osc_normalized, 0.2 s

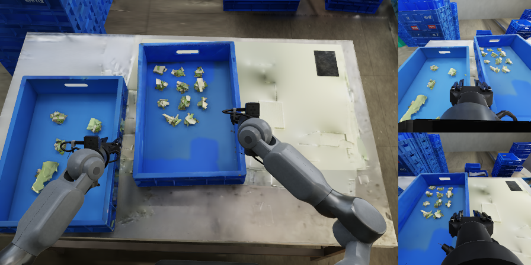R 739 -85 140, 67 6 -74, 8 -100 -1, 42. L 613 368 143, 67 2 -74, 3 -100 0, 43. Camera 110 47 1243, 44 1 -90, 3 -100 0

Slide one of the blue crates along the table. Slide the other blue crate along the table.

[0.020, -0.003, 0.003, -0.002, 0.000, -0.006, 0.07, 0.016, 0.008, -0.003, 0.000, 0.000, 0.000, 0.05]
